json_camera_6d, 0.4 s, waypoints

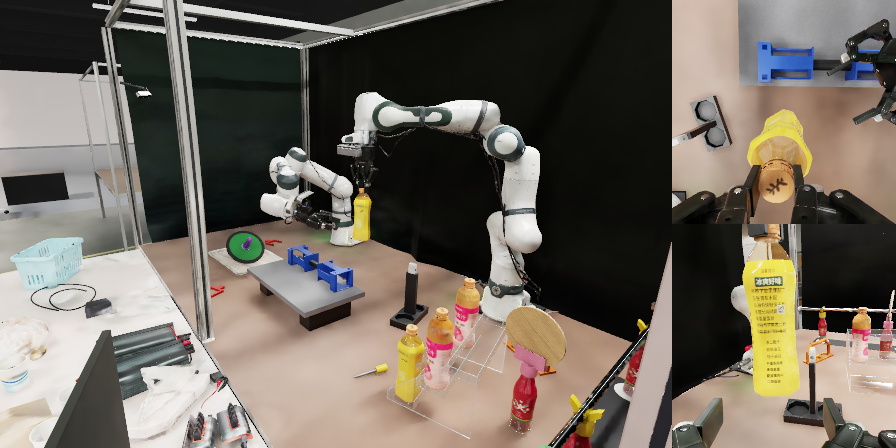R -3 2 1554, 91 29 -29, -38 32 -87, 82. L 106 -137 1467, -2 95 30, -62 -25 74, 30. Camera 755, 0 -96 -28
{"right": {"position": [-0.003, 0.002, 1.554], "rotation": [0.161, -0.900, -0.406, -0.381, 0.322, -0.866], "gripper": 0.082}, "left": {"position": [0.106, -0.137, 1.467], "rotation": [-0.783, 0.174, -0.597, -0.622, -0.248, 0.743], "gripper": 0.030}}

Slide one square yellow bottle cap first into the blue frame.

{"right": {"position": [0.003, -0.002, 1.538], "rotation": [0.022, -0.955, -0.296, -0.410, 0.262, -0.874], "gripper": 0.083}, "left": {"position": [0.090, -0.128, 1.463], "rotation": [-0.801, 0.179, -0.572, -0.599, -0.232, 0.766], "gripper": 0.000}}
